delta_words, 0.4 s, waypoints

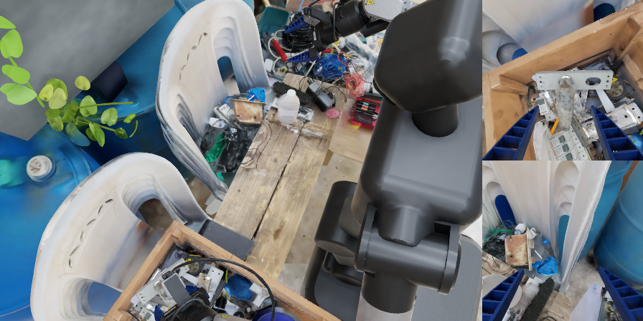R 156 1093 846, -82 57 -2, -4 -2 100, 102. L -171 1101 82, -50 78 39, 76 17 63, 71. Camera 1295, 0 92 38, 100 0 0

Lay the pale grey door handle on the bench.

L left 23 down 37 away 18 tipaway 1 close 16
